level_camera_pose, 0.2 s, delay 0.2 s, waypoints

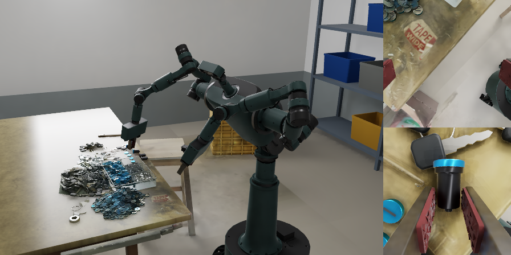R -315 797 1896, -21 97 14, 55 0 83, 20. L -23 682 1414, -45 87 22, 44 0 90, 86. Base. Camera 817, 0 34 94, 100 0 0
R421699724479597514555500583020 L494671604455587522544500590086 B500500500

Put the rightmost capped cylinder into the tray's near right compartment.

R421688724479597515555499583000 L494670604455586523544500590086
